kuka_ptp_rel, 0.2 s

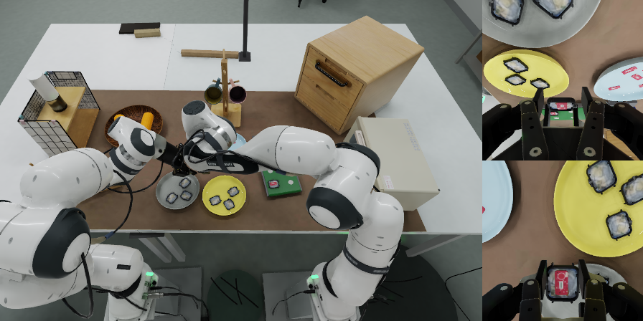R joints 44 18 6 -101 -2 118 142, 391 108 116, 0 -1 -100, -100 -4 0, 37. L joints -7 -16 -11 -150 -58 128 -67, 392 160 116, 0 -63 -77, 100 2 -1, 48. Camera -156 -12 1037, 53 -2 -85, -1 -100 2

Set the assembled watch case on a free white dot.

R: PTP_REL {A1 -1.93, A2 -2.91, A3 -0.16, A4 -4.17, A5 0.34, A6 0.98, A7 -6.40}
R: GRIP(0.0)
L: PTP_REL {A1 1.41, A2 2.12, A3 -0.46, A4 4.01, A5 8.61, A6 -4.42, A7 -4.08}
L: GRIP(48.4)
